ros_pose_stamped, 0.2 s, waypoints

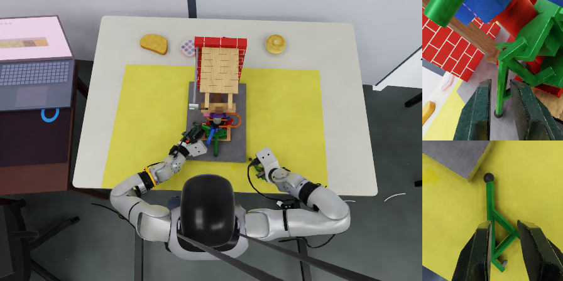R 199 -195 38, 43 22 -88, 50 -86 3, 23. L 338 28 62, 81 -55 -19, -50 -49 -72, 16. Camera -5 0 1024, 30 -1 -96, 0 -100 1
right_pose: {position: {x: 0.1988, y: -0.1952, z: 0.0382}, orientation: {x: -0.934, y: -0.257, z: -0.245, w: 0.049}}
right_gripper: {position: 0.0226}
left_pose: {position: {x: 0.3375, y: 0.0280, z: 0.0619}, orientation: {x: -0.586, y: 0.500, z: -0.634, w: 0.071}}
left_gripper: {position: 0.0164}

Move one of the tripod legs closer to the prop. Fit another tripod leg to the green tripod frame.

right_pose: {position: {x: 0.2096, y: -0.1953, z: 0.0594}, orientation: {x: -0.910, y: -0.296, z: -0.289, w: 0.012}}
right_gripper: {position: 0.0238}
left_gripper: {position: 0.0222}
